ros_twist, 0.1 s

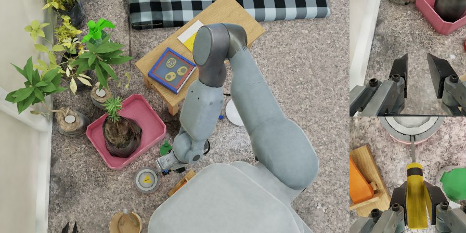R 217 -70 86, 5 19 -98, 97 -24 1, 20. L 271 314 250, 58 -41 -71, -58 -82 0, 23. Camera 96 18 1436, 19 -16 -97, -65 -76 0

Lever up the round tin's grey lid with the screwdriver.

right_twist: {linear: {x: 0.002, y: -0.018, z: -0.021}, angular: {x: 0.37, y: -0.12, z: 0.00}}
right_gripper: {position: 0.006}
left_twist: {linear: {x: 0.000, y: 0.000, z: 0.000}, angular: {x: 0.00, y: 0.00, z: 0.00}}
left_gripper: {position: 0.024}
